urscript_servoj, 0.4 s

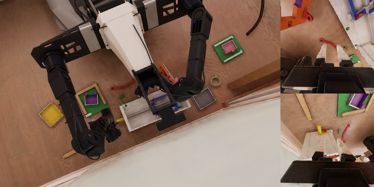R joints 19 96 -35 -25 -2 107, 195 -221 161, -17 20 -96, -98 9 20, 33. L joints -57 128 -58 -22 48 -88, 102 23 138, -5 3 -100, 71 -70 -6, 28. Camera 328 -115 1494, -13 6 -99, 42 91 0
servoj([0.3259, 1.6836, -0.6137, -0.4397, -0.0418, 1.8644]) # right
rq_move(171) # right
servoj([-0.9898, 2.2362, -1.0190, -0.3910, 0.8374, -1.5431]) # left
rq_move(183) # left

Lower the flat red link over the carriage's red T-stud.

servoj([0.3028, 1.7189, -0.6438, -0.4327, -0.0370, 1.8589]) # right
rq_move(168) # right
servoj([-1.0047, 2.3562, -1.1948, -0.3205, 0.8453, -1.7939]) # left
